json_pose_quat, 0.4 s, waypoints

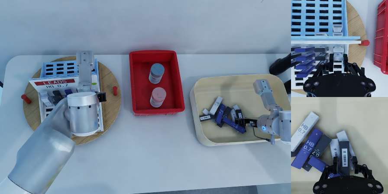R 527 -247 32, 33 2 -94, 6 -100 0, 31. L 582 292 143, 50 4 -86, 9 -100 0, 19. Camera 300 203 868, 35 -10 -93, -3 -99 10
{"right": {"position": [0.527, -0.247, 0.032], "rotation": [0.004, -0.985, -0.029, -0.170], "gripper": 0.031}, "left": {"position": [0.582, 0.292, 0.143], "rotation": [0.011, -0.964, -0.042, -0.262], "gripper": 0.019}}

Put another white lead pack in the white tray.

{"right": {"rotation": [0.004, -0.985, -0.029, -0.169], "gripper": 0.032}, "left": {"position": [0.583, 0.292, 0.143], "rotation": [0.012, -0.964, -0.042, -0.264], "gripper": 0.032}}
